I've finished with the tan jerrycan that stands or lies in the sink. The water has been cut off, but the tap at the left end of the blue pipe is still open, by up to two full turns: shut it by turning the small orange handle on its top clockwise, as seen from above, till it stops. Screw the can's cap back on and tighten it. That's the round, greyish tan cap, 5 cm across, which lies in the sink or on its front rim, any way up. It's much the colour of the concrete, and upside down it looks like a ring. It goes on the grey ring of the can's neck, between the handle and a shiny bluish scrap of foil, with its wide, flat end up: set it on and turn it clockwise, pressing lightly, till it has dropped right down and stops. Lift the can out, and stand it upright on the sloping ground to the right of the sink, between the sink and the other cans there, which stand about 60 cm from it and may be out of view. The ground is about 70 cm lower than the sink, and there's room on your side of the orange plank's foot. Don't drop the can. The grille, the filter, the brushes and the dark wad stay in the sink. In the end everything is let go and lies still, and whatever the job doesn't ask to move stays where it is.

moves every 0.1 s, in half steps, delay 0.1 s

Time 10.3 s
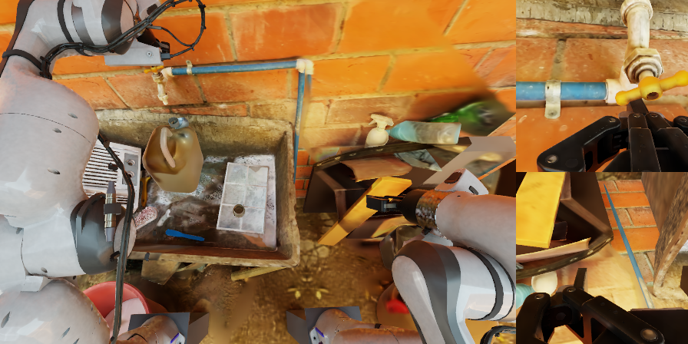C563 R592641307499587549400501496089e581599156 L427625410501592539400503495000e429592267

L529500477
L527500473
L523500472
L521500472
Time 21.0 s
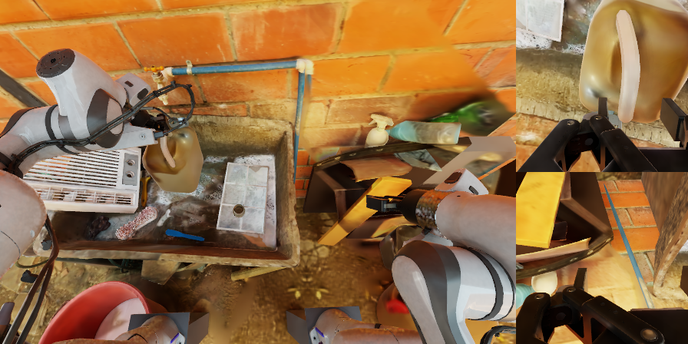C563 R592641307499587549400501496089e581599156 L427653361510595529402515487056e427572225

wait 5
L502504500
L502510502
L501528506500498500500
L503544512
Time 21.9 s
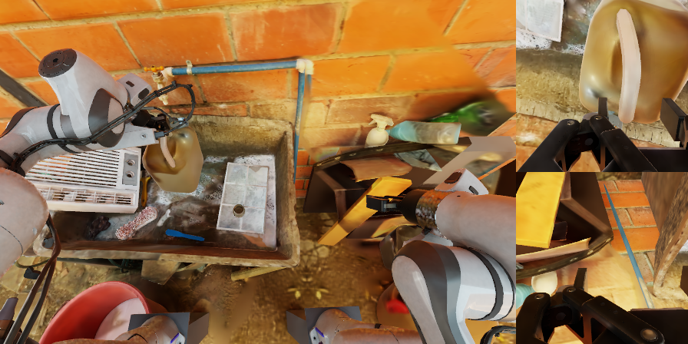C563 R592641307499587549400501496089e581599156 L427654362510595528402514487056e427572226

L504558519500496500500
L506566523
L506562521
L506554519
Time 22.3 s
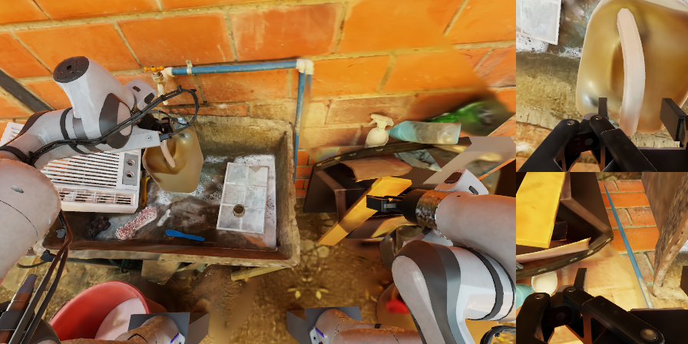C563 R592641307499587549400501496089e581599156 L427661364510596526402514487056e427573230

L505538513
L503526506504496498500
L502514502506496499500
L500506500506498501500
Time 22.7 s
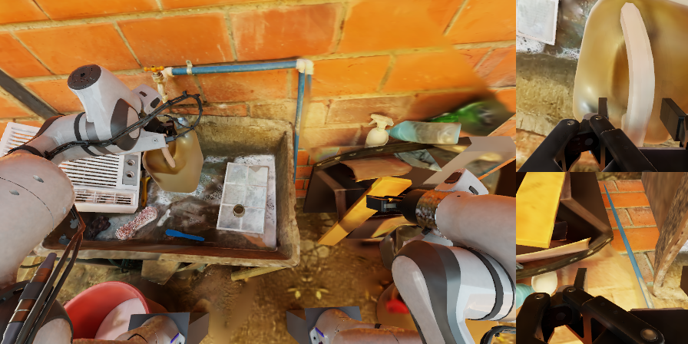C563 R592641307499587549400501496089e581599156 L428666366510596526402514486056e427574234

L500504498
L500504496
L500504496504498500460
L500504496504498500460
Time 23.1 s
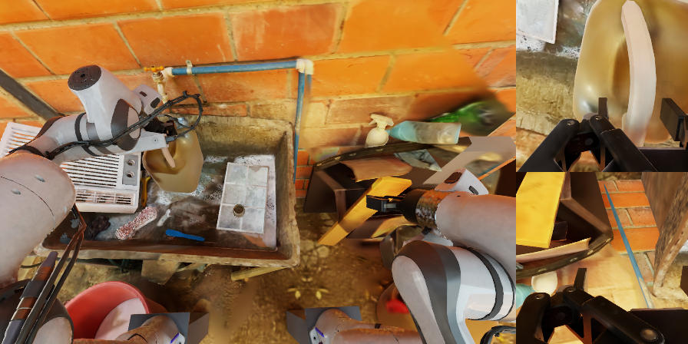C563 R592641307499587549400501496089e581599156 L428667366510596527402514486054e427574234

L501504494504498500460
L501502494502498500460
L501498492502498500469
L501496492500498500476
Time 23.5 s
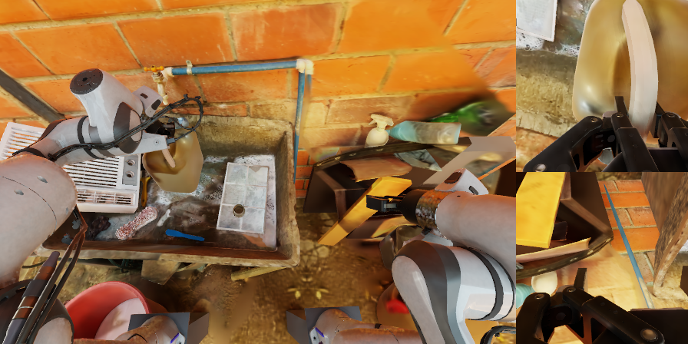C563 R592641307499587549400501496089e581599156 L428668367510595528402514486025e428574234

L501488492500498500476
L501482494500498500476
L504468484500512500490
L507454475500524500490
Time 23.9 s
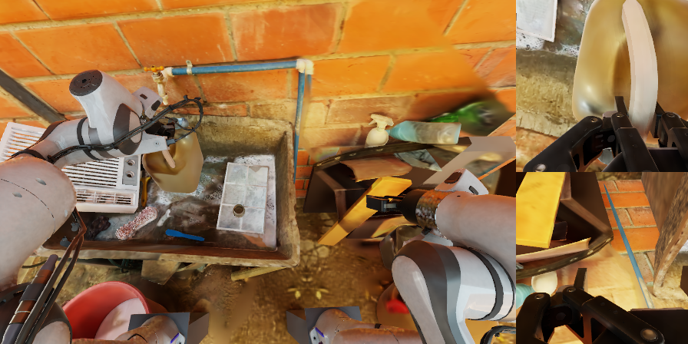C563 R592641307499587549400501496089e581599156 L428668366510595529402514486025e427573233

L513452453500548500490
L517452433498568498490
L518460422498582498490
L517464415500588498490
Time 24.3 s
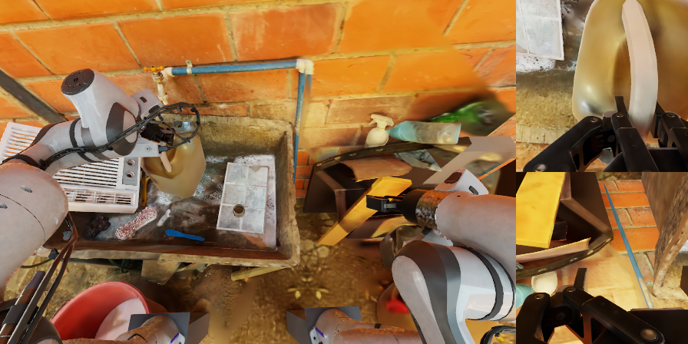C563 R592641307499587549400501496089e581599156 L430665360515596525401514508025e427573229

L517470417500590498490
L519472420502590498490
L520476422502590496490
L522478426502592496490
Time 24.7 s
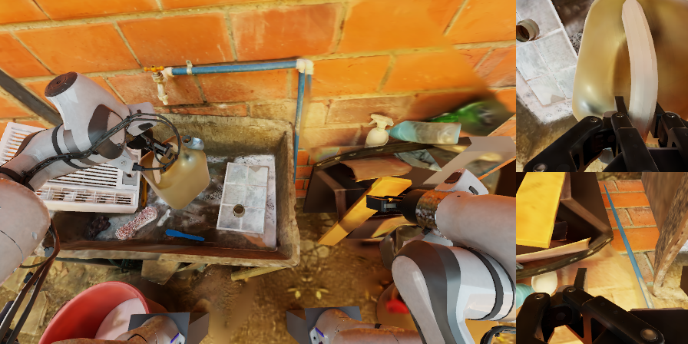C563 R592641307499587549400501496089e581599156 L432664348524596515414514549025e426572223

L521486432500586496490
L519492438500582496490
L514500459500556496490
L507504477500534496490
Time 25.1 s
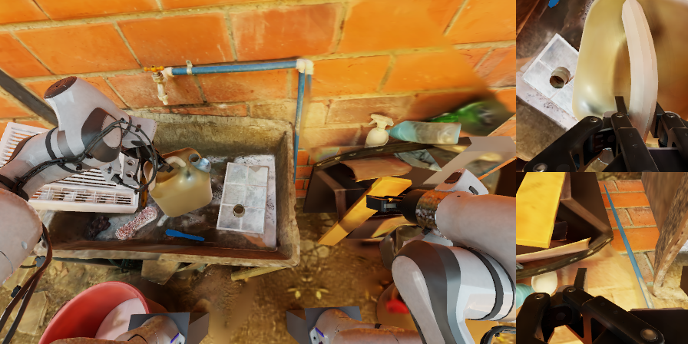C563 R592641307499587549400501496089e581599156 L436666338528596504441514580025e426571220

L503500490500518496490
L501500494500512496490
L503498494498508498490
L503498494498506498490
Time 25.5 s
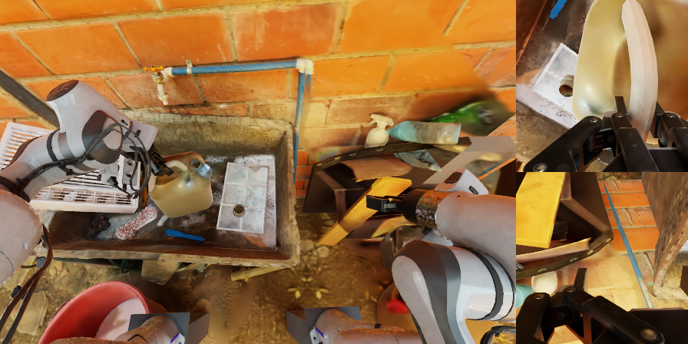C563 R592641307499587549400501496089e581599156 L436667337529596503449513585025e426571220

L505498494498506498490
L505498494498506498490
L505498494
L505498494
L503498494
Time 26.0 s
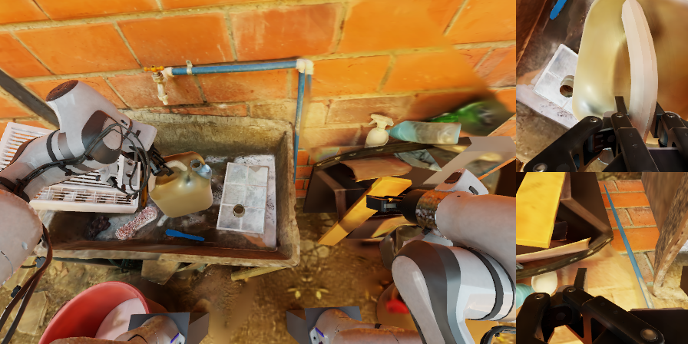C563 R592641307499587549400501496089e581599156 L436667337529596503450513585025e425571220

L503498494
L502498496
hold
hold
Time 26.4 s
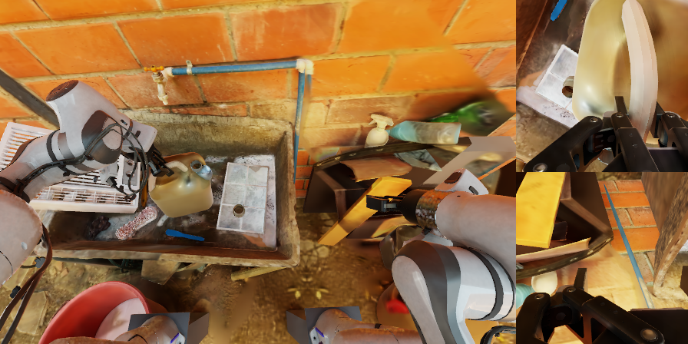C563 R592641307499587549400501496089e581599156 L436667337530595502452513587025e425571220

hold
hold
L495498506
L495498506
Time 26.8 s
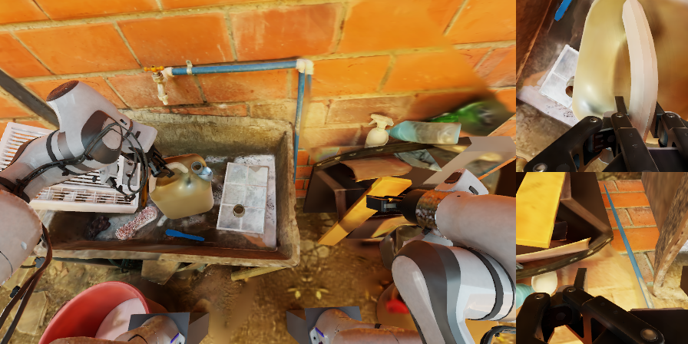C563 R592641307499587549400501496089e581599156 L437668336531595501452515586025e425571220

L495498506502498502531
L495498508504500502531
L495498508504500502531
L495498508504500502521
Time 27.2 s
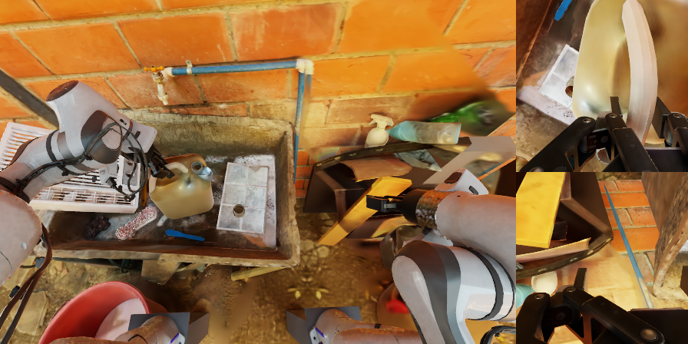C563 R592641307499587549400501496089e581599156 L437668336531595501452515586039e425571220

L493490507504500502511
L491484505
L485462504
L478442500
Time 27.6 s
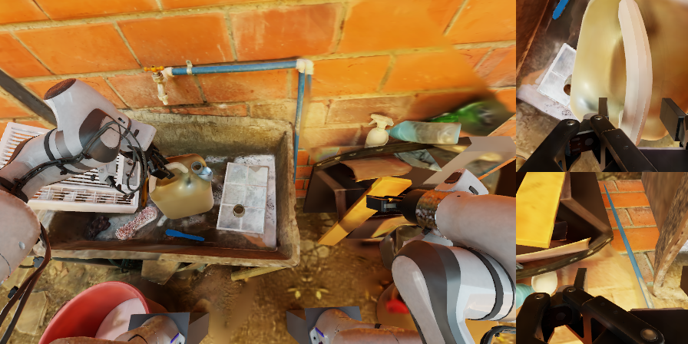C563 R592641307499587549400501496089e581599156 L436666337531595502452514586055e425571220

L478410496500496504505
L479388494497494506505
L505368488493482509505
L530356487491474513500
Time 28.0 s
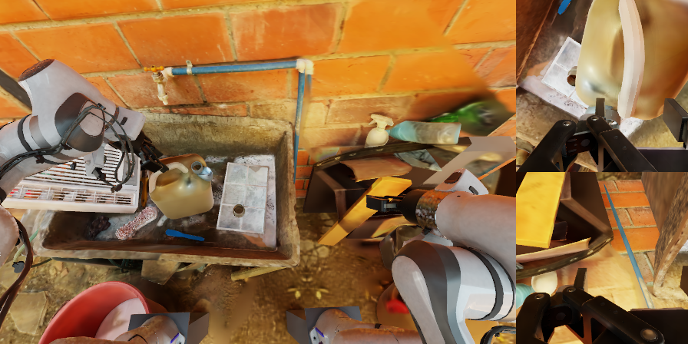C563 R592641307499587549400501496089e581599156 L435653336532595502450515585060e425571217

L579382480490466515500
L619414477490462517500
L648456472490462519500
L660484469488462519500
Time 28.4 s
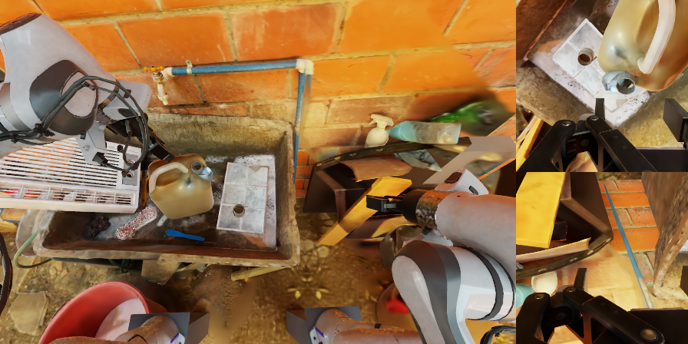C563 R592641307499587549400501496089e581599156 L448634333527596503436516575061e426571212

L660512469490460517500
L656528472490460517500
L635566480494456517500
L620602491496454518500
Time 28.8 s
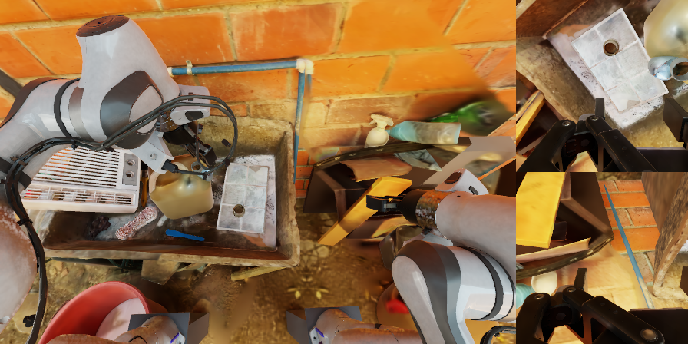C563 R592641307499587549400501496089e581599156 L474633326520598500421516560061e429571211

L584646503498454518500
L555676508498456516500
L529690511501458514500
L515694512501460512500
